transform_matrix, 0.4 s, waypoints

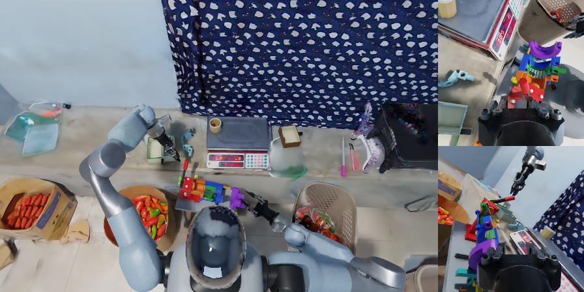R 377 -116 121, 65 74 -17, 66 -45 60, 43. L 536 215 184, -20 -42 -88, -89 -29 34, 32. Camera -88 -12 1334, 52 2 -85, 4 -100 0
right matrix: -0.370 0.661 0.653 0.377 0.503 -0.449 0.739 -0.116 0.782 0.601 -0.167 0.121; gripper: 0.043
left matrix: 0.405 -0.892 -0.200 0.536 -0.858 -0.295 -0.421 0.215 0.317 0.342 -0.885 0.184; gripper: 0.032

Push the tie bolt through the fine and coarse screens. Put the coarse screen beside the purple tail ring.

right matrix: -0.231 0.657 0.717 0.390 0.530 -0.533 0.659 -0.163 0.816 0.533 -0.225 0.123; gripper: 0.044
left matrix: 0.265 -0.943 -0.200 0.543 -0.912 -0.178 -0.368 0.212 0.312 0.280 -0.908 0.176; gripper: 0.031
